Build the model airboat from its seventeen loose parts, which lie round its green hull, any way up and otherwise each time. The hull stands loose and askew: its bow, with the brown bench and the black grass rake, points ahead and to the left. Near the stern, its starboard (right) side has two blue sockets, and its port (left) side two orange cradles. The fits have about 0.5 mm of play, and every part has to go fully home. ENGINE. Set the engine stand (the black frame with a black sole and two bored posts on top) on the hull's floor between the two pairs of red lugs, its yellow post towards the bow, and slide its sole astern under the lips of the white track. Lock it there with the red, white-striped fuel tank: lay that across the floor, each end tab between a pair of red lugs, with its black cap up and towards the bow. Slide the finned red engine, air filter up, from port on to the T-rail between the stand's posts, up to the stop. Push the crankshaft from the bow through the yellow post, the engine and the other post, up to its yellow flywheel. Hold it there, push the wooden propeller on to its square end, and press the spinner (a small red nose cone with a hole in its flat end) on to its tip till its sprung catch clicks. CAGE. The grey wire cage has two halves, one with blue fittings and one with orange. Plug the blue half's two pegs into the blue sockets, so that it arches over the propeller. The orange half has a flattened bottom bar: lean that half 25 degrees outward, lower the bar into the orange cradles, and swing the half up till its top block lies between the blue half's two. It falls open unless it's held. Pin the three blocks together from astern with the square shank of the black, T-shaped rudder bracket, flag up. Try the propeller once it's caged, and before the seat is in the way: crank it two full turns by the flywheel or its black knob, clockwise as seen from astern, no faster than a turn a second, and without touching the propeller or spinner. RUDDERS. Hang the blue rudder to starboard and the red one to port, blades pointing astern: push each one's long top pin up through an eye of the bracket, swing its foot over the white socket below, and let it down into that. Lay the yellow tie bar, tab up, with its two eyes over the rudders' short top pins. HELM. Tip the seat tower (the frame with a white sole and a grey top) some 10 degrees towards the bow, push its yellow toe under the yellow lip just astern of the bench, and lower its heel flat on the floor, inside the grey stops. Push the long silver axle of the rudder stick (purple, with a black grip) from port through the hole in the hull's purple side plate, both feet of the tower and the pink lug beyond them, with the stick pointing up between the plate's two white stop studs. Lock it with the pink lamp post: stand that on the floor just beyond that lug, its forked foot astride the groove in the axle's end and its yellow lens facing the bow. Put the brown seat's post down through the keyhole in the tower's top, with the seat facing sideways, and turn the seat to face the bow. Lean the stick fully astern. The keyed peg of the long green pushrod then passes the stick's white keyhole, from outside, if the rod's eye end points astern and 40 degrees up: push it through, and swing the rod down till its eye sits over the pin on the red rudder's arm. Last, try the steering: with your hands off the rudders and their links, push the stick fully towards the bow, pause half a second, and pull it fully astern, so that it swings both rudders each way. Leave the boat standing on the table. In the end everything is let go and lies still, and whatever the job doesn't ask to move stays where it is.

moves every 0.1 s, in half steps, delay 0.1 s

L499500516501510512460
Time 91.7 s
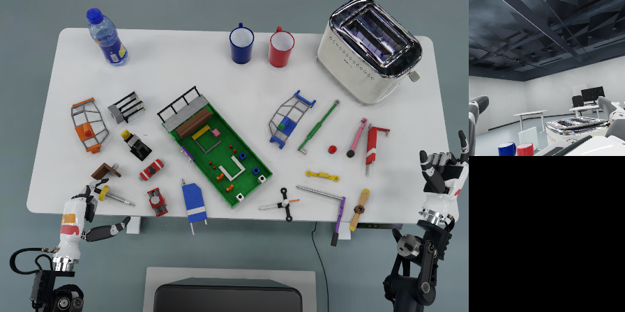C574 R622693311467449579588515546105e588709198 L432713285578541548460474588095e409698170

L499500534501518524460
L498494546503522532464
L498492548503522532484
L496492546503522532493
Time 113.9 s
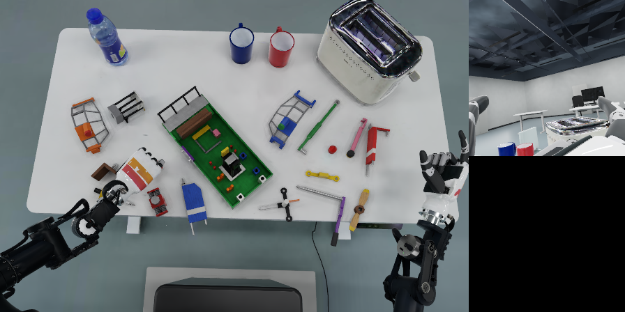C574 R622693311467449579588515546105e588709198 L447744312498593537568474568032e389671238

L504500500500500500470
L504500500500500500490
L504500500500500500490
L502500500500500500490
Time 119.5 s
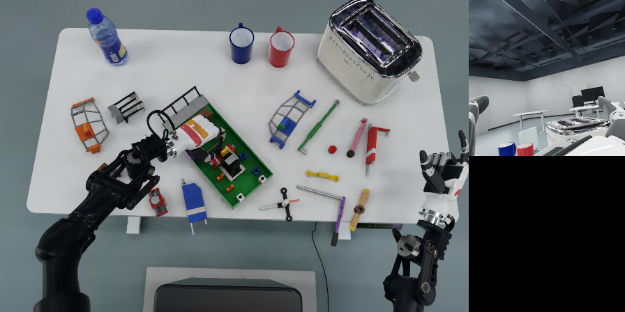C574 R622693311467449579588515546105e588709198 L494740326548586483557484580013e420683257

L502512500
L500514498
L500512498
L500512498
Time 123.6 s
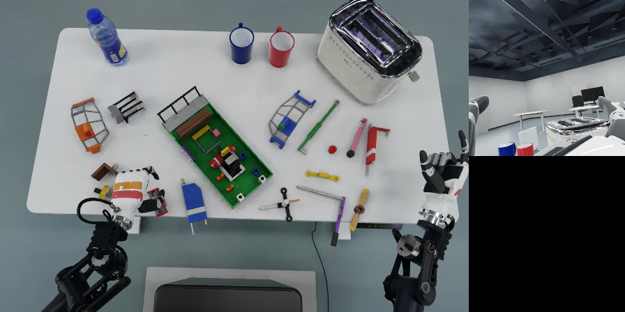C574 R622693311467449579588515546105e588709198 L454731296545586523480485597033e399702205

L487520469494484494500e551528436
L491518474496488496500
L491512480498490498500
L491508484498492498500e535512466
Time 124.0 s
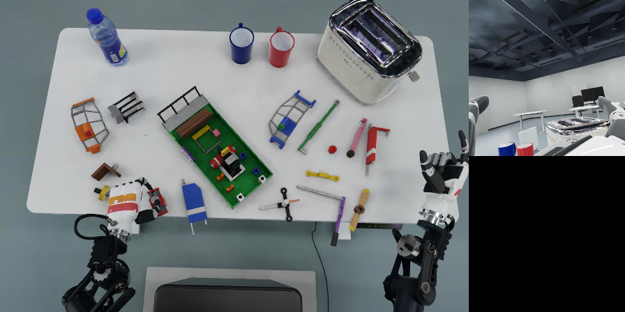C574 R622693311467449579588515546105e588709198 L450735291543586526469488594033e408707192

L493506488500494498500e543516466
L499508488498494496500
L495508488498492498500
L492504492500492500500e527506479
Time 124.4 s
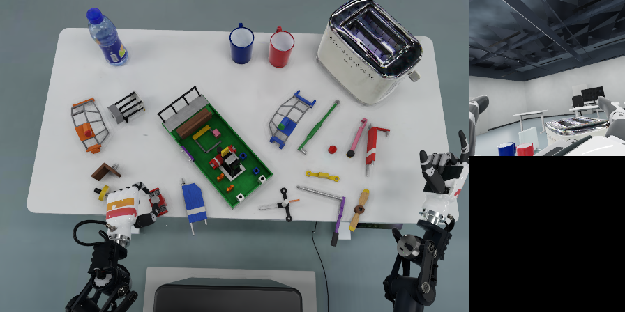C574 R622693311467449579588515546105e588709198 L448736289542586527464488593033e413709187

L494504492e529506479
L500504494
L502502496
hold
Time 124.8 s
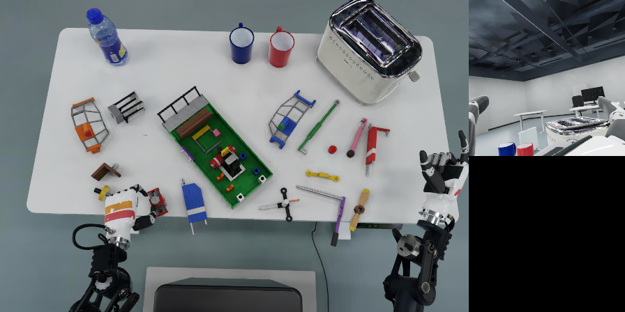C574 R622693311467449579588515546105e588709198 L447737288542586528463488592033e416710185

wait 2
L504512504
L506524508500498498500
L510526508
L512520509
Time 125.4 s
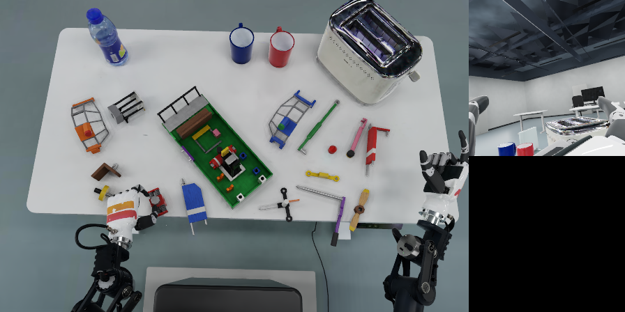C574 R622693311467449579588515546105e588709198 L448740288542586528462489592033e417710185

L512518509
L510520510
L508512506
L504502504
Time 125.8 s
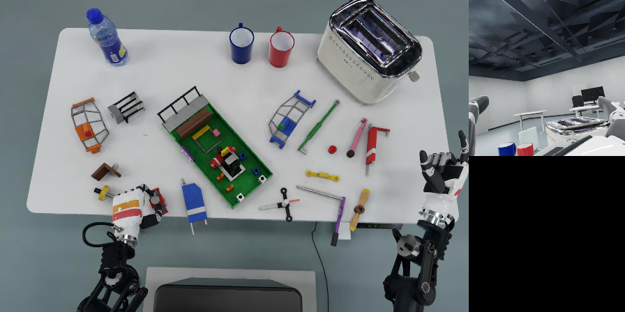C574 R622693311467449579588515546105e588709198 L450744290542586528462489592033e418711186

L502498502500500500464
L502498502500500500464
L502498502500500500483
L500498502500500500483
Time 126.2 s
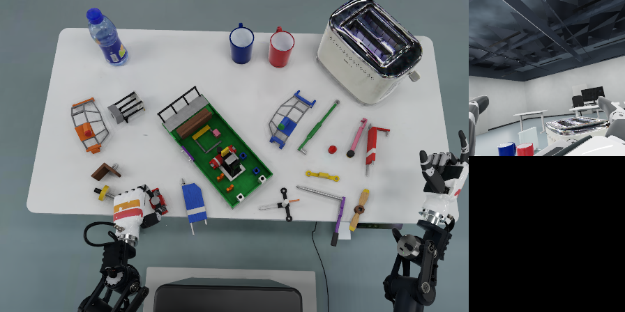C574 R622693311467449579588515546105e588709198 L450744290542586528462489592021e419711186

L500498502500500500483
L500486500
L500474500
L500456502
L498448502
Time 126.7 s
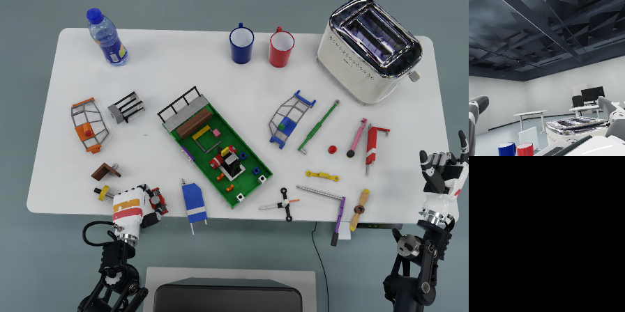C574 R622693311467449579588515546105e588709198 L451741290542586527462490592021e419711187

L500464502
L500486502
hold
hold
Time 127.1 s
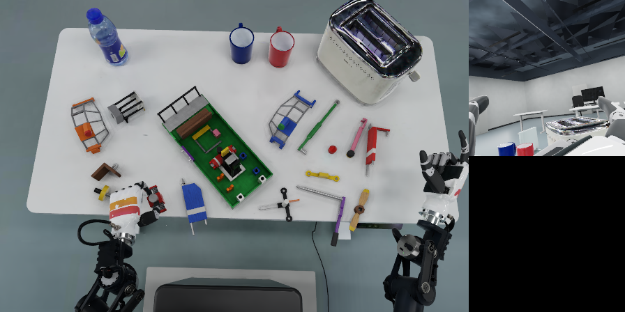C574 R622693311467449579588515546105e588709198 L451735290542586528462489592021e418712188

L514494507500516500490
L531486515500532500490
L533482521502538502490
L533480523502538502490
L533482523502538504490e478496551
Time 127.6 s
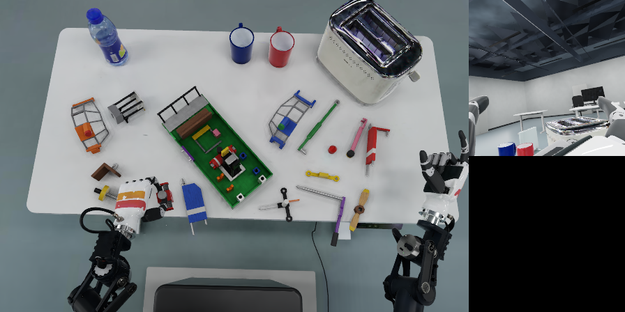C574 R622693311467449579588515546105e588709198 L459732292549586516486490598021e413711196

L533480523502538504490e480494555
L537480522502536502490
L535480524502536502490
L535480524502538502490
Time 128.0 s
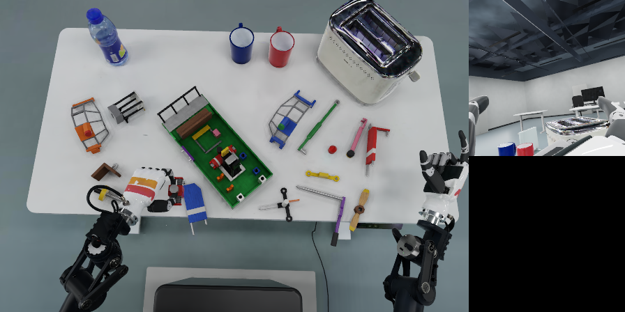C574 R622693311467449579588515546105e588709198 L467729296551586502513490599021e408709207

L533480525502538502490
L533478525502538502490
L535478524502538502490
L533478527502536502490
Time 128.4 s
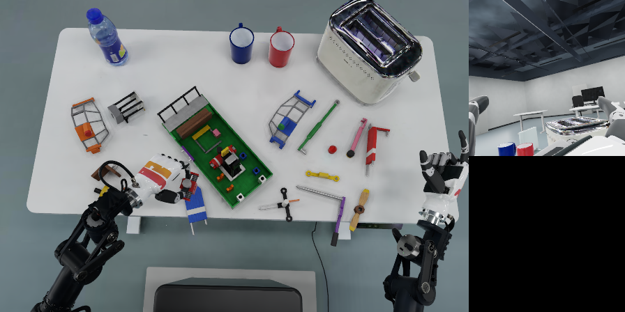C574 R622693311467449579588515546105e588709198 L476726299550586488540490591021e406704221

L533478529502536502490
L535476528502536502490
L535474530504536500490
L533474529504534500490
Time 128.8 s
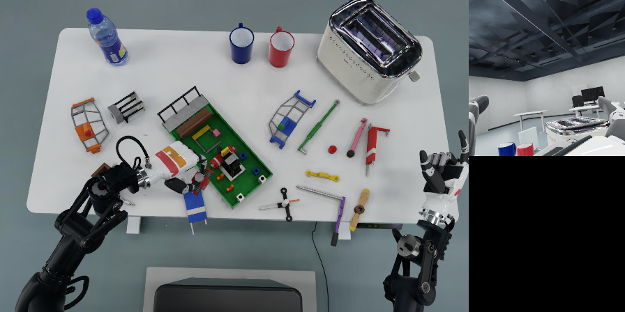C574 R622693311467449579588515546105e588709198 L484723302545586474563490577021e407698235

L529478527502528500490
L527480521502522500490
L521490519502514500490
L517500515502508500490
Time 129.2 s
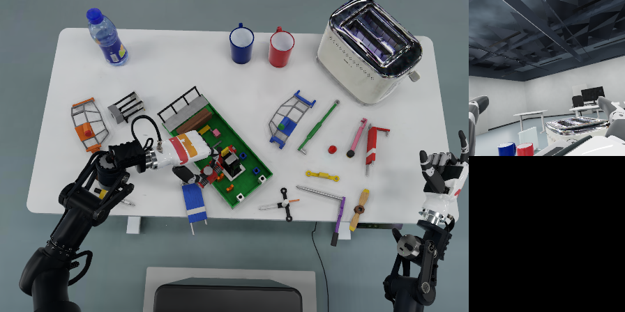C574 R622693311467449579588515546105e588709198 L489721305540586468574490566021e410692245

L515504511
L512504507500504500490e503484516
L510504506e501480516
L503500514502502500490
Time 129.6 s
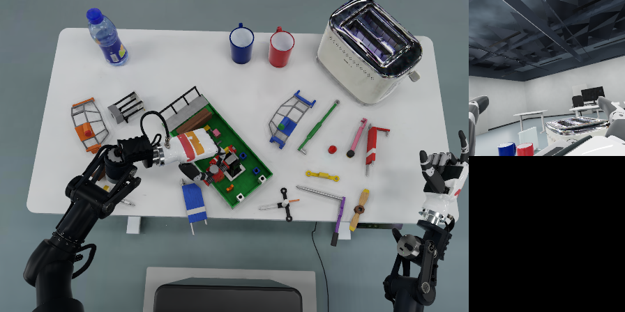C574 R622693311467449579588515546105e588709198 L492722307539586466577490563021e412690249

L505502512
L506504506500502500490
L504502502
hold
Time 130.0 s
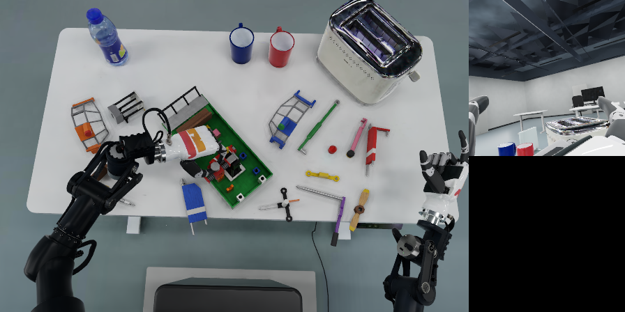C574 R622693311467449579588515546105e588709198 L493722308538586466578489562021e413689251

hold
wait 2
L504502502
L508502506
L508500506
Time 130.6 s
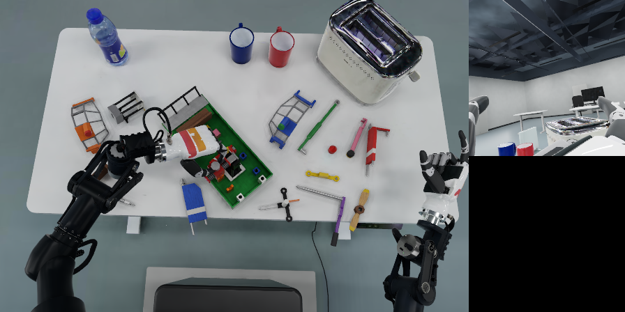C574 R622693311467449579588515546105e588709198 L493723309538586466578490562021e414689251

L508498506
L508500506e503486512
L508500506e501484512
L500500500
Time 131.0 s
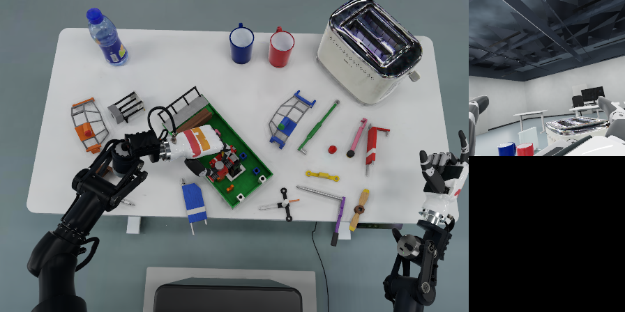C574 R622693311467449579588515546105e588709198 L496723310538586466578490561021e415688252

L500500500
hold
hold
hold
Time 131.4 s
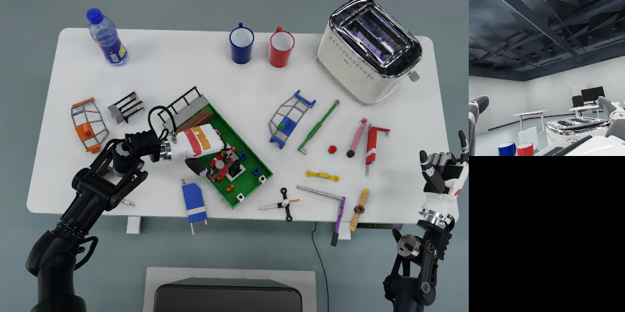C574 R622693311467449579588515546105e588709198 L496723310538586467578489562021e415687253

hold
L496500502
L494498502498500500490
L500498506
L504498510
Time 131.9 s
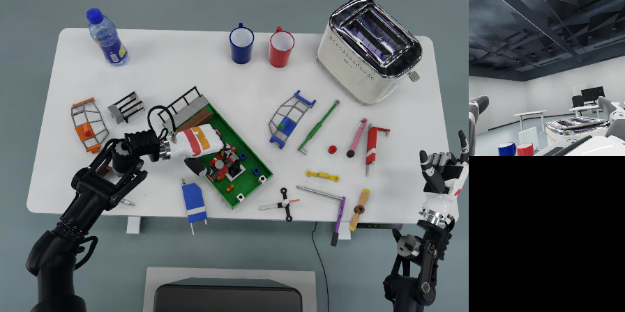C574 R622693311467449579588515546105e588709198 L495723310538586466578490562021e415687253

L508498508
L510498506e505486512
L510498506e505484514
L507494514
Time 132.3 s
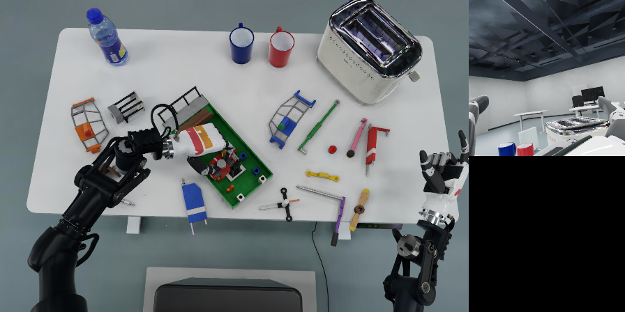C574 R622693311467449579588515546105e588709198 L497724311538586465578490561021e416685255

L507494512
L510498508
L510498506
L508498504
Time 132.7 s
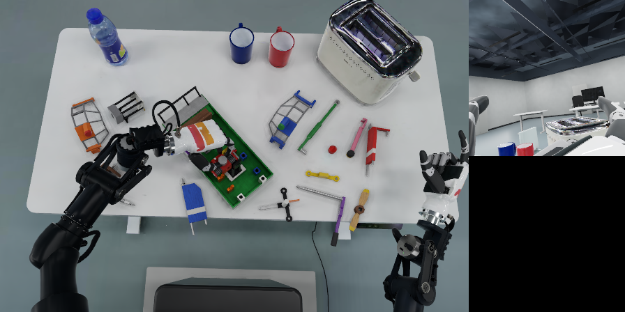C574 R622693311467449579588515546105e588709198 L498723313538586465578491562021e417684256

L506496502
L504496502
L504496502
hold
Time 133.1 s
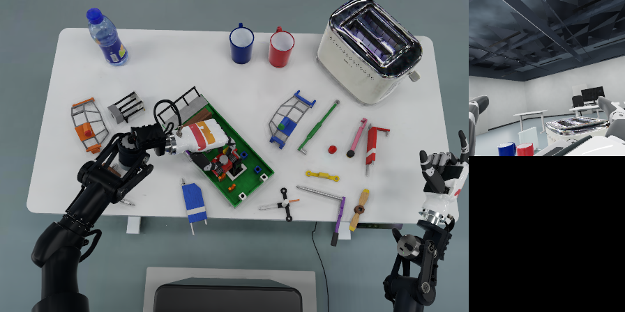C574 R622693311467449579588515546105e588709198 L498723313538586466578490562021e418684256

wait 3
L500500498500498500490
L498500496500494498490
L500500498
L500504502
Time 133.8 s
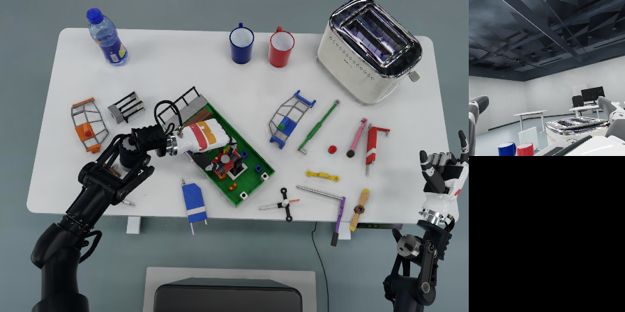C574 R622693311467449579588515546105e588709198 L499723313539586467577489563021e418684256

L502504506
L504502506
L504500502
L502502500
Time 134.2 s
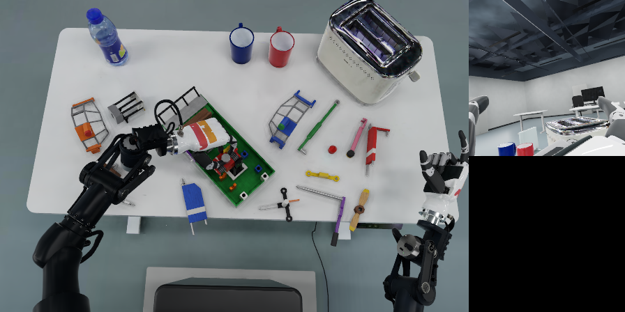C574 R622693311467449579588515546105e588709198 L500723314540585467576489564021e419685256

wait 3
L502502504
L506502506498498502490
L506500504
L506500504
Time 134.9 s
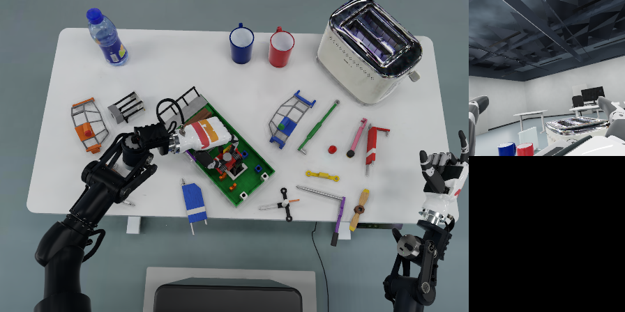C574 R622693311467449579588515546105e588709198 L501723315539586467576490564021e420684257

L506502508
L508502508
L508500508
L508500508
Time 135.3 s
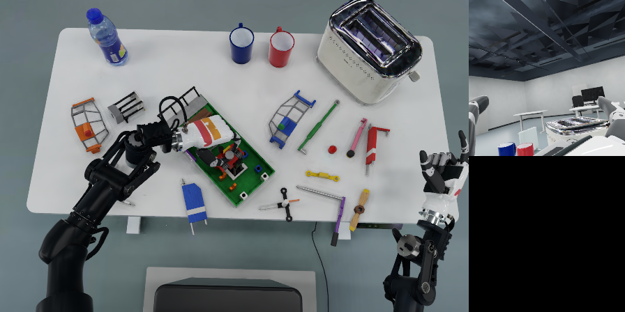C574 R622693311467449579588515546105e588709198 L502723316540585466576490564021e422684258

L508500508
L508500506
L506502506e504486508
L504502504e502486508
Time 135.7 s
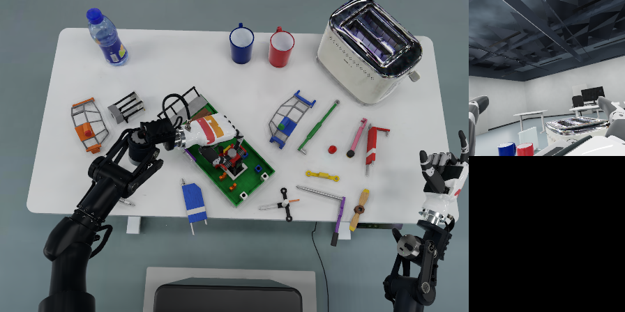C574 R622693311467449579588515546105e588709198 L504723317540585466576490564021e424683259

L500500506
hold
hold
hold
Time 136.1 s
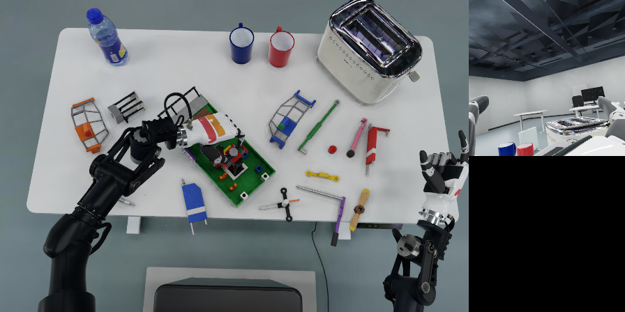C574 R622693311467449579588515546105e588709198 L504723318539586466576490564021e424682260

hold
L500500500500500500522
L500500500500500500522
L500500500500500500518
L500500500500500500505
